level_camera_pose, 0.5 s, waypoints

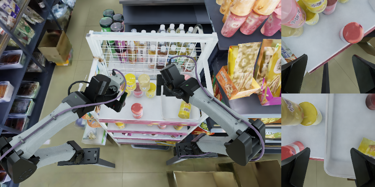R 126 713 387, -8 79 61, 100 8 2, 79. L -128 699 334, 45 72 53, 79 -3 -62, 86. Camera 896, -1 89 46, 100 1 0
R531678347492579561600508502079 L468675333545572553579497438086

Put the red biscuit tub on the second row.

R547686340518590540598488482079 L482684334552567553572498431087
